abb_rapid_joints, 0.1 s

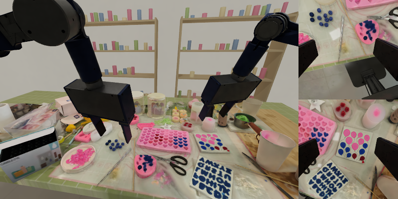R joints 33 67 -1 -68 103 94 31, 544 -244 152, 36 9 -93, 26 -96 1, 86. L joints -48 84 -3 -81 -123 95 -60, 426 108 154, 24 -9 -97, -35 -94 0, 86. Torso joints 369. Base. Head 0 23. Camera 103 0 403, 92 0 -39, 0 -100 -1
T_ROB_R: MoveAbsJ [33.2,66.8,-1.1,-67.5,102.6,94.0,30.8], vmax, fine, tool0;
T_ROB_R: g_MoveTo 86.0;
T_ROB_L: MoveAbsJ [-47.6,84.5,-3.1,-81.1,-123.3,95.4,-59.9], vmax, fine, tool0;
T_ROB_L: g_MoveTo 86.0;
Set_torso [369.2];
Set_base [0.0,0.0,0.0];
Set_head [0.0,22.6];

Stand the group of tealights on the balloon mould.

Set_base [9.3,2.8,0.3];
